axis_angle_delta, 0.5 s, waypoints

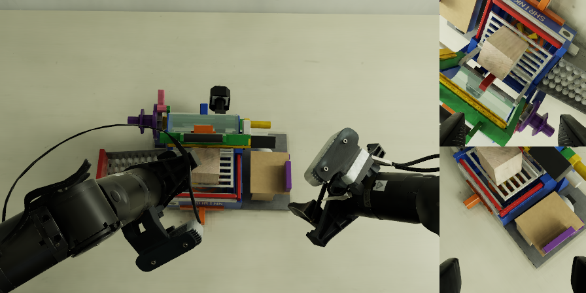R 220 -154 234, 34 48 -81, 80 -60 -2, 74. L 221 62 246, 47 -26 -84, -36 82 -45, 63. Camera 3 2 849, 42 -3 -91, 0 -100 4

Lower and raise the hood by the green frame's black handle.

right position: 3.4 4.2 2.7; rotation: -0.67 -0.57 0.49 29.2; gripper: 4.4
left position: -1.2 1.9 3.3; rotation: -0.81 0.09 0.59 29.5; gripper: 6.4
